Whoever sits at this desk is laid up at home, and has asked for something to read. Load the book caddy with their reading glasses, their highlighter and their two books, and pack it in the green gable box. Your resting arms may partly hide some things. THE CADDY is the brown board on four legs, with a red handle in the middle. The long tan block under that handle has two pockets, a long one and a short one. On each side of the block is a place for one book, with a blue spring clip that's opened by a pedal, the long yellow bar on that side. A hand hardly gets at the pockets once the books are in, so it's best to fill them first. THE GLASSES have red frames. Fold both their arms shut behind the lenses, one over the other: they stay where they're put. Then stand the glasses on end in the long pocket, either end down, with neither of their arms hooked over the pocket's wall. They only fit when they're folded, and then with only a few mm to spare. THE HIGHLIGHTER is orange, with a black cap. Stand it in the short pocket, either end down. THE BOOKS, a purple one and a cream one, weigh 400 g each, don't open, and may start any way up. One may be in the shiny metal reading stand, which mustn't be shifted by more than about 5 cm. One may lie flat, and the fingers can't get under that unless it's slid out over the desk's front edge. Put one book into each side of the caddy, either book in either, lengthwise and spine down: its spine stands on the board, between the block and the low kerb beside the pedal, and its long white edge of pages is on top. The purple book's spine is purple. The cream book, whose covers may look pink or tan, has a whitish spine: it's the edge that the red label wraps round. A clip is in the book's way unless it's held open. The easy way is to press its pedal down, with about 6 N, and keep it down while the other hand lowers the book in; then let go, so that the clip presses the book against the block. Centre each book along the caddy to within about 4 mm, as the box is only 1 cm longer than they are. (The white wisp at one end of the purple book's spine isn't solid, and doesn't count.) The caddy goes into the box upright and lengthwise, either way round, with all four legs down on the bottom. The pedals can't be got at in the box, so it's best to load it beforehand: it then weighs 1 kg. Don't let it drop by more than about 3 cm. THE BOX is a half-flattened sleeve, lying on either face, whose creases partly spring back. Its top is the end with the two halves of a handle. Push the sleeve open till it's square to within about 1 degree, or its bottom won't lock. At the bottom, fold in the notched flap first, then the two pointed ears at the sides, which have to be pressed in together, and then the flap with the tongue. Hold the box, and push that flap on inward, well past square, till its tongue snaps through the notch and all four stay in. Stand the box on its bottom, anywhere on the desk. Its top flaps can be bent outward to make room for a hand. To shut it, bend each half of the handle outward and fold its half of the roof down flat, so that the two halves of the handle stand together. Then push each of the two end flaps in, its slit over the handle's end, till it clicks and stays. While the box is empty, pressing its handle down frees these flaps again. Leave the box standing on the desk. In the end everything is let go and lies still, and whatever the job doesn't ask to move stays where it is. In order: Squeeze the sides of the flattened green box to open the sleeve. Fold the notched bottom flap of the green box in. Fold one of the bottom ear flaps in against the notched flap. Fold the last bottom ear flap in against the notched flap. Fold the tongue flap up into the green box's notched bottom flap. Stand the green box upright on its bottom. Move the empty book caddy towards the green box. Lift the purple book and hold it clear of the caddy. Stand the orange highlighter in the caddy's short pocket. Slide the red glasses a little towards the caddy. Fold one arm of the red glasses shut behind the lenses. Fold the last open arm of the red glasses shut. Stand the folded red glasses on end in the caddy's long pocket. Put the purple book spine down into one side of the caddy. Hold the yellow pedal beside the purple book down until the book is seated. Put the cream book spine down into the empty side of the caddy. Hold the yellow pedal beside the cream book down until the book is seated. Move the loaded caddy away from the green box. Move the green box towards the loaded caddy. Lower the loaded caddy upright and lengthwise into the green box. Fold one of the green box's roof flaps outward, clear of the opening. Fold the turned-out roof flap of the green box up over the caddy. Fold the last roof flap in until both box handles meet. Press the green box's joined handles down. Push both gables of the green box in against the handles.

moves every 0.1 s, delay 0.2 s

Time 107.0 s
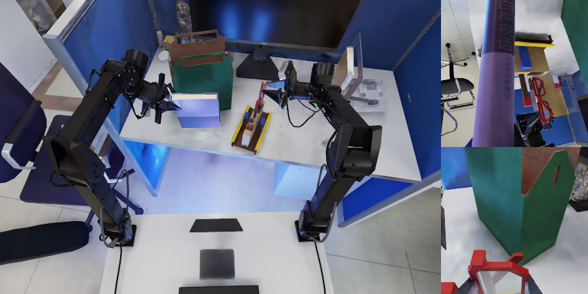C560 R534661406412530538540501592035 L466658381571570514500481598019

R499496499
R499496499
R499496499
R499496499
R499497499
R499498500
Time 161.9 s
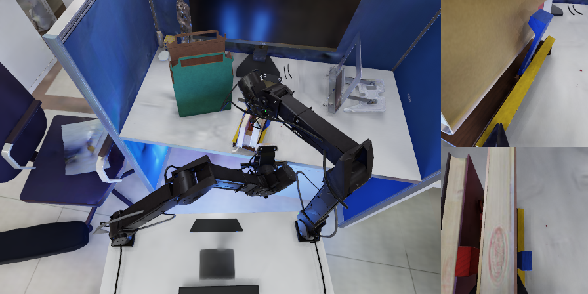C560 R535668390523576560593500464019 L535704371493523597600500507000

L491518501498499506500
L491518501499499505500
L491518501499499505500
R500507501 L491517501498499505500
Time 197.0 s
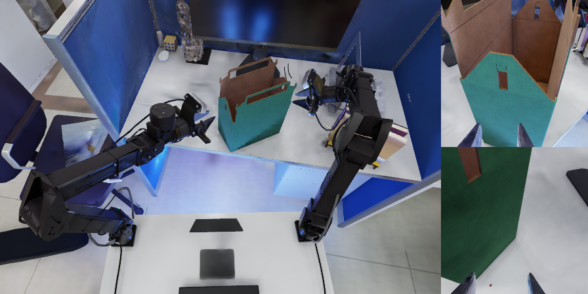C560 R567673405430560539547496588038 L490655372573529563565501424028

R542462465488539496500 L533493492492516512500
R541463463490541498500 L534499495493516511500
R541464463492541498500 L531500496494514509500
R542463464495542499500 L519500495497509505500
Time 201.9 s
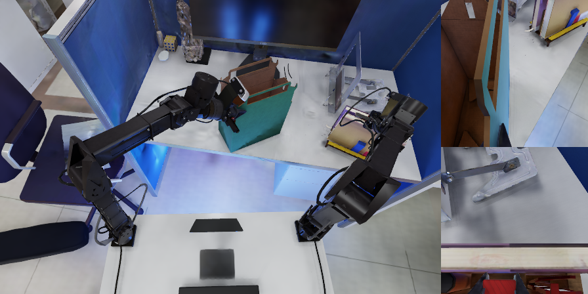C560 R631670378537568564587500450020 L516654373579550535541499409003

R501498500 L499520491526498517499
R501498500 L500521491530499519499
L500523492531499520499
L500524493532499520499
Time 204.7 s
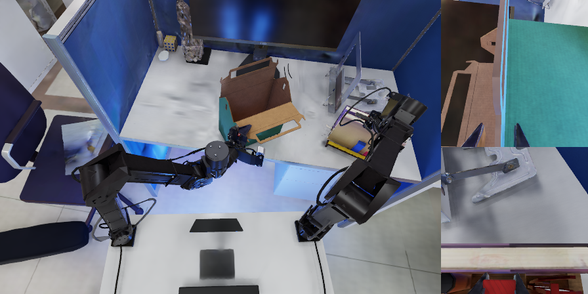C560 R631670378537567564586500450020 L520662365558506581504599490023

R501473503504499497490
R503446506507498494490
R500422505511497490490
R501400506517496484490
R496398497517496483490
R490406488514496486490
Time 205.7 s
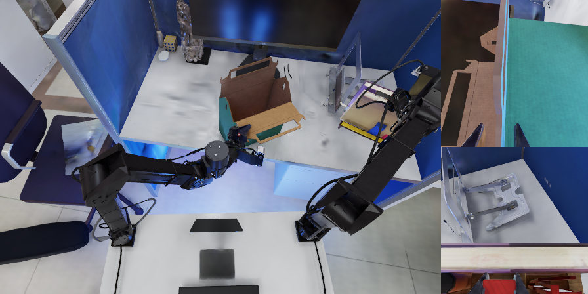C560 R627633370541557571586503448020 L520662365558506582505599490023

R465425505510487488490
R459432514509483489490
R453441522509480491490
R450447526509479492490
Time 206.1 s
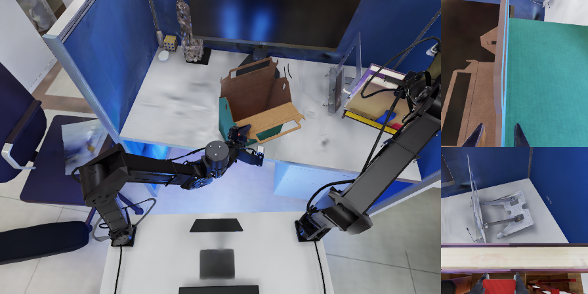C560 R617611366538551577589501455020 L520662365558506582505599490023

R446455528509479492490
R444462528509479493490
R442470525509479494490
R441475524509480494490
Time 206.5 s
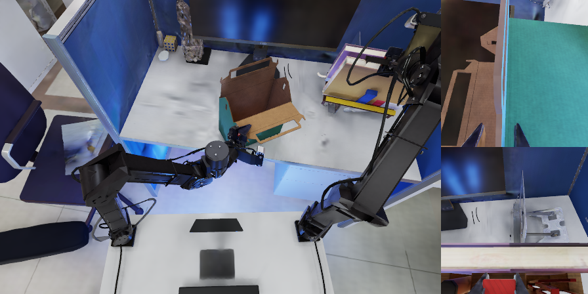C560 R596600374518549585598502478020 L520662365558506582505599490023

R439475519510480495490
R438474515511480496490
R437472509512480497490
R436471506513481497490
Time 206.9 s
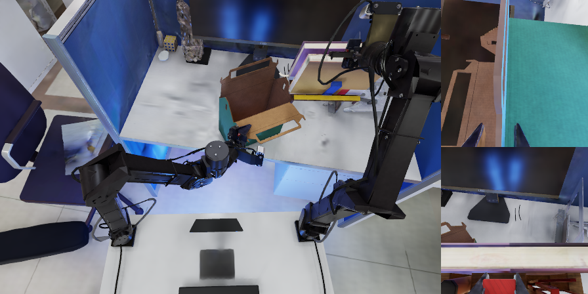C560 R572599380495550586600503505020 L520662365558506582505599490023

R439472502513482499490
R442473500513483500490
R453475505513487500490
R462477512514490501490
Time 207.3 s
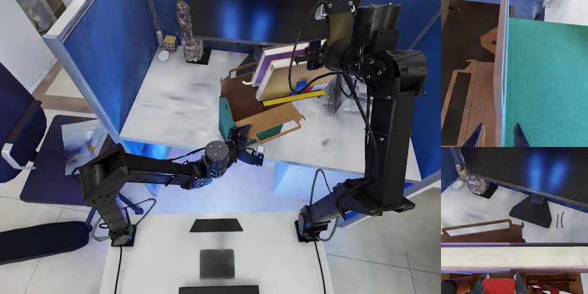C560 R547599379473551582595504530020 L520662365558506582505599490023

R476481522514495501490
R484485528513499500490
R489487532513501500490
R490488533512500500490
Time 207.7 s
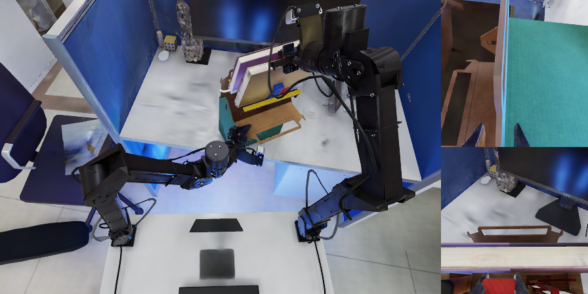C560 R533603380462552577591504542020 L520662365558506582505599490023

R493480523513499501490
R495472513514499502490
R498468506515499502490
R499467505515499502490
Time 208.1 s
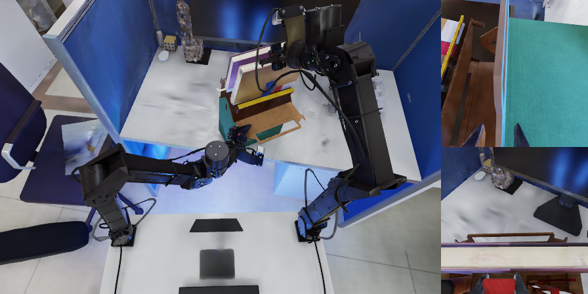C560 R530609388465555576591503540020 L520662365558506582505599490023

R499467505515499502490
R499467504514499502490
R499467504514499502490
R499467504514499502490
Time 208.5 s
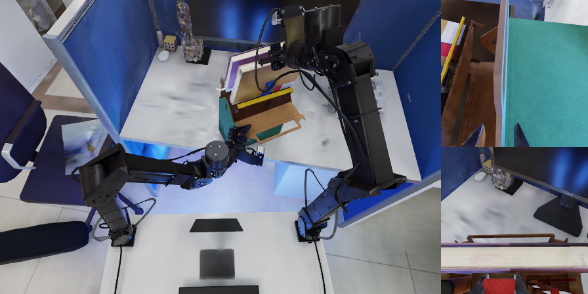C560 R529609388464554576591503540020 L520662365558506582505599490023

R499468504514499502490
R499468504514499502490
R499468504514499502490
R499471507513499501490
R498472509513499500490
R498476511512499499490
R498479511510499499490
R498481511509499499490
R499482510509499499490
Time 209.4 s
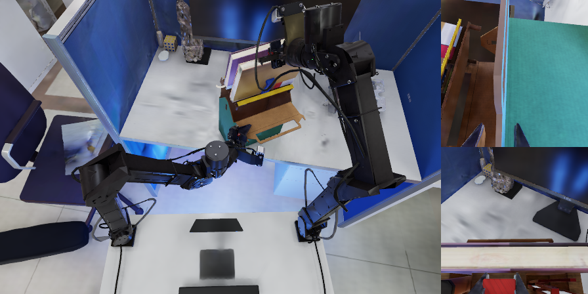C560 R529608390464553577591502541020 L520662365558506582505599490023

R499484510508499498490
R499483508508499499490
R500482506509499499490
R500480505510499500490
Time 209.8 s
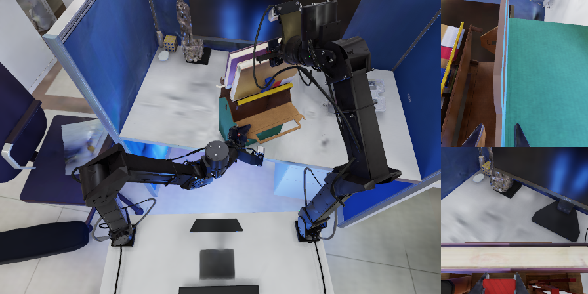C560 R528609392465554576591500542020 L520662365558506582505599490023

R500480505510499500490
R500479505510500501490
R500478505510500501490
R500477505510500501490
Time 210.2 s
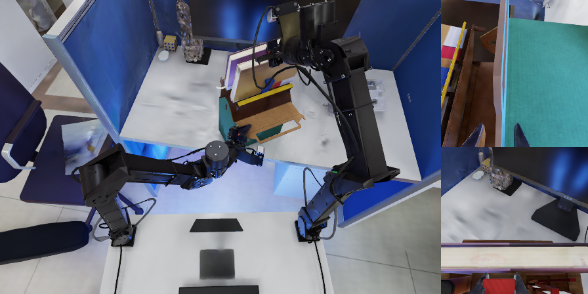C560 R528610392465555576591500542020 L520662365558506582505599490023

R500477504510499501490
R500478504510499501490
R500479504510499501490
R500478504510499501490
R499478505510499501490
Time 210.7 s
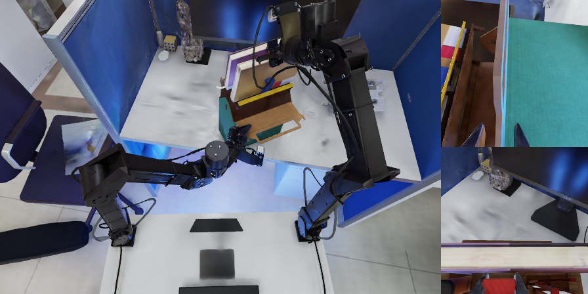C560 R529609392465555576591499542020 L520662365558506582505599490023

R499477504510499501490
R499477504510499501490
R498483505508499500490
R498491507506499500490
R497496508504499499490
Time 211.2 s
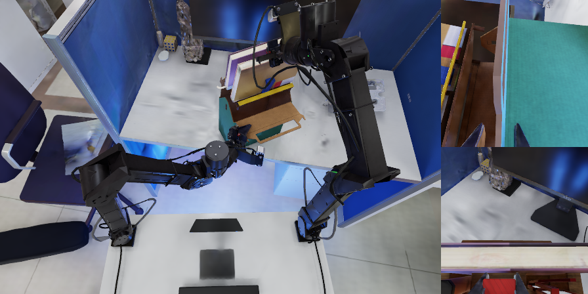C560 R529609392465555576591499542020 L520662365558506582505599490023

R496498510503499499490
R496498511504499499490
R496498511504499499490
R496497511504499499490
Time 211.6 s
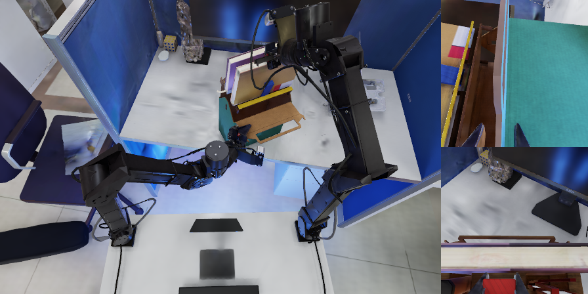C560 R528614393466559573591500542020 L520662365558506582505599490023

R496498512504499499490
R496499511504500498490
R497497510504500499490
R498495509505499499490
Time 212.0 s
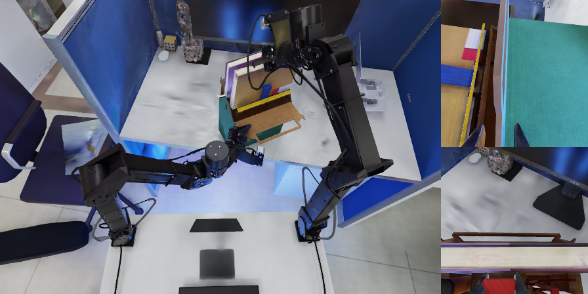C560 R527619395468563571591500542020 L520662365558506582505599490023

R498492507506499500490
R498491508506499500490
R498489508507499500490
R498489509507499500490
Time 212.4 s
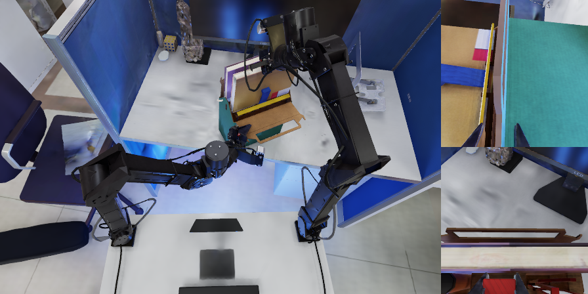C560 R527623396469566568591500542020 L520662365558506582505599490023

R498492509507499500490
R498490509507499500490
R498487507507499500490
R499483506508499500490
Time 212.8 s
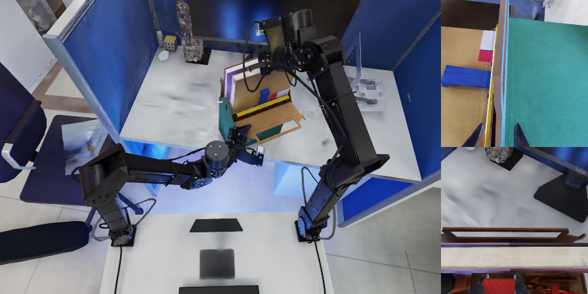C560 R526625397469567567591500542020 L520662365558506582505599490023

R499483506508499500490
R499483506508499500490
R499483506508499500490
R499483506508499500490
R499485505507500501490
R499489504505500501490
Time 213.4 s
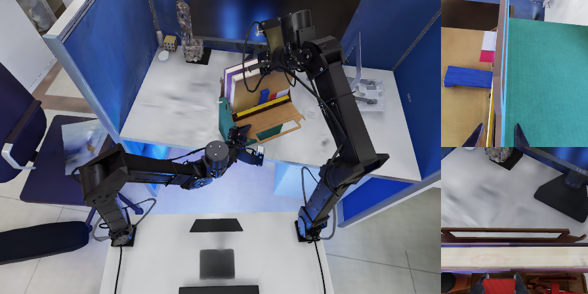C560 R526625397469567568591499542020 L520662365558506582505599490023

R500493502503500501490
R500495500
R500495500
R500495500
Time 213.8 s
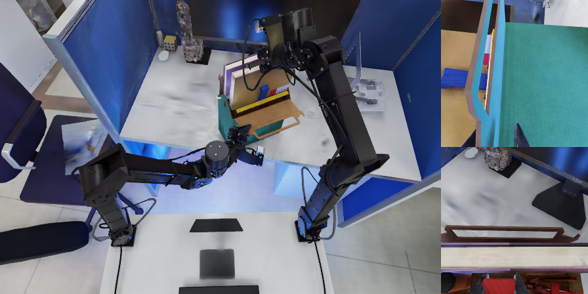C560 R526623399469564570591498542020 L520662365558506582505599490023

R500501499500500500490
R500506497497500500490
R500510497496500501490
R500514497496500501490
R499517498497500501490
R499514499
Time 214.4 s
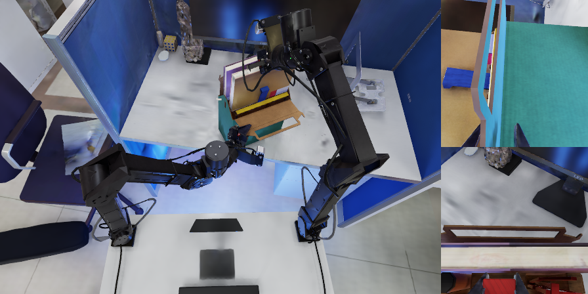C560 R526625398470566569591499542020 L520662365558506582505599490023

R499510500
R499510501
R499513500
R499515501
